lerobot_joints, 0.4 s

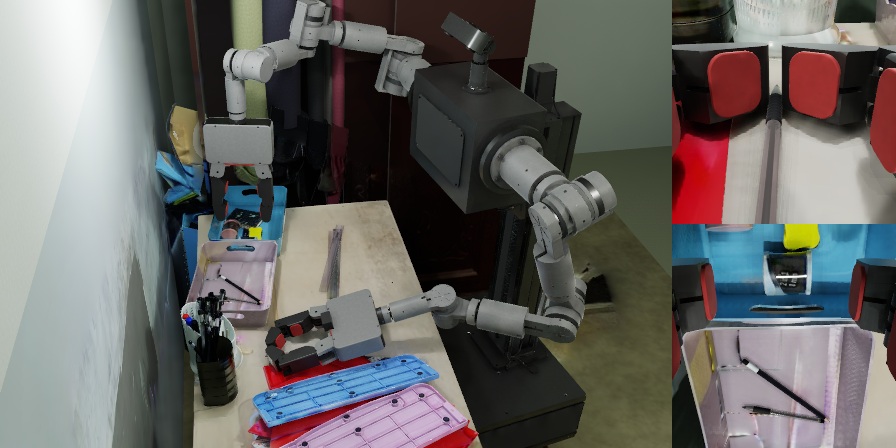R joints 14 85 0 -46 -81 -100 -26, 524 -284 126, 0 0 -100, -92 38 0, 106. L joints -67 -94 136 -99 87 34 -73, 596 151 18, 94 -21 -27, -23 -97 -7, 1. Camera 874 1408 1261, -29 -77 -56, -94 35 0
{"right_j1.pos": 14.2, "right_j2.pos": 85.1, "right_j3.pos": 0.0, "right_j4.pos": -45.6, "right_j5.pos": -81.1, "right_j6.pos": -100.4, "right_j7.pos": -26.4, "right_grip.pos": 100, "left_j1.pos": -67.3, "left_j2.pos": -93.8, "left_j3.pos": 136.0, "left_j4.pos": -99.0, "left_j5.pos": 87.3, "left_j6.pos": 33.8, "left_j7.pos": -73.3, "left_grip.pos": 1}

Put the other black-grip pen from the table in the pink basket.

{"right_j1.pos": 14.2, "right_j2.pos": 85.1, "right_j3.pos": 0.0, "right_j4.pos": -45.6, "right_j5.pos": -81.1, "right_j6.pos": -100.4, "right_j7.pos": -26.4, "right_grip.pos": 100, "left_j1.pos": -66.5, "left_j2.pos": -95.0, "left_j3.pos": 138.5, "left_j4.pos": -101.8, "left_j5.pos": 84.9, "left_j6.pos": 36.4, "left_j7.pos": -68.2, "left_grip.pos": 0}
